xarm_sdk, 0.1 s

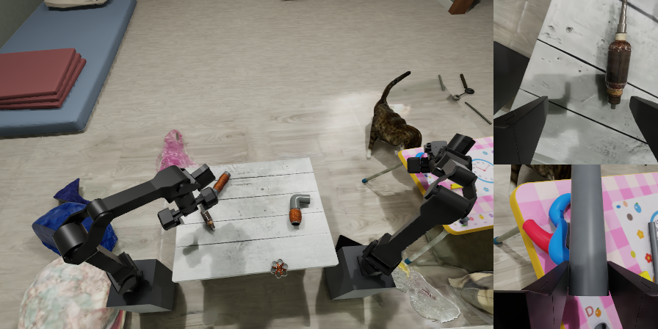R 333 -735 89, 46 -48 -75, -29 -88 38, 26. L 175 189 102, 0 1 -100, 46 -89 -1, 69. Camera -167 13 902, 56 -2 -83, -6 -100 -1
right.set_servo_cartesian([332.5, -735.5, 88.9, 153.1, -32.6, -3.0])
right.set_gripper_position(258)
left.set_servo_cartesian([175.3, 188.7, 102.3, -179.4, -0.3, 27.7])
left.set_gripper_position(679)

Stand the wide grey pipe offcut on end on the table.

right.set_servo_cartesian([372.7, -690.2, 92.5, 147.2, -27.1, 13.6])
right.set_gripper_position(0)
left.set_servo_cartesian([175.3, 188.7, 102.6, -179.4, -0.3, 27.8])
left.set_gripper_position(694)
